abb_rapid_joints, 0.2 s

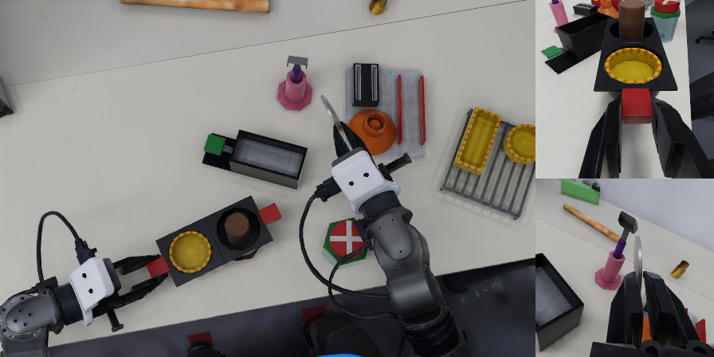R joints -9 -11 9 -34 -13 41 10, 350 -117 125, 97 19 -17, 24 -91 35, 3. L joints -4 59 -8 9 -39 -13 -71, 228 156 73, 24 -91 -34, -97 -25 0, 22. Camera 77 36 958, 26 -5 -96, -20 -98 0
T_ROB_R: MoveAbsJ [-9.0,-10.8,8.9,-34.1,-12.9,41.0,10.1], vmax, fine, tool0;
T_ROB_R: g_MoveTo 2.6;
T_ROB_L: MoveAbsJ [-3.8,58.7,-8.4,9.2,-39.5,-12.8,-71.4], vmax, fine, tool0;
T_ROB_L: g_MoveTo 21.9;

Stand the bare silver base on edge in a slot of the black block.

T_ROB_R: MoveAbsJ [-21.6,-4.5,-5.1,-29.9,-6.0,61.2,12.0], vmax, fine, tool0;
T_ROB_R: g_MoveTo 0.0;
T_ROB_L: g_MoveTo 7.5;
